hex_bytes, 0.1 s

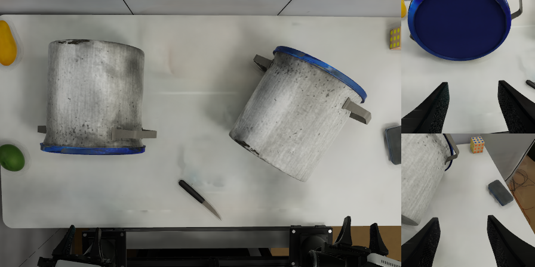R 379 844 -277, 24 55 80, 97 -8 -23, 54. L -250 854 -295, 8 62 78, 100 -5 -6, 54. Camera 1097, 2 100 -8, 100 -2 0

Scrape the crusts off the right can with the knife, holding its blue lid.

8B579D8A285F7AF7A8E367AB8B98D57746BA72899C
